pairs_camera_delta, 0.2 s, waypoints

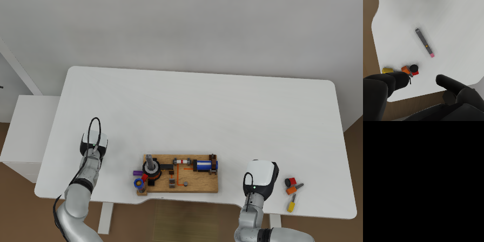R 262 184 1053, 40 12 91, -9 -98 17, 37, tips -10 85 193, -12 139 197, -17 98 120, -37 101 116, -58 103 121. L -310 133 1197, -24 41 88, 12 -89 45, 50, tips -6 71 202, -4 136 206, 5 92 124, 26 97 121, 46 101 126. Camera 1193, 0 -45 -89

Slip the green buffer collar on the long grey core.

R: position x=+0 y=+0 z=+1 rotation rx=+0.2 ry=+0.1 rz=-0.2 grip=+3 thumb thumb_x=+0 thumb_y=+2 thumb_z=-1 index index_x=+0 index_y=+0 index_z=+0 | L: position x=-4 y=+3 z=+10 rotation rx=+0.3 ry=-0.4 rz=+0.1 grip=+8 thumb thumb_x=+0 thumb_y=+1 thumb_z=+0 index index_x=+0 index_y=-1 index_z=+0
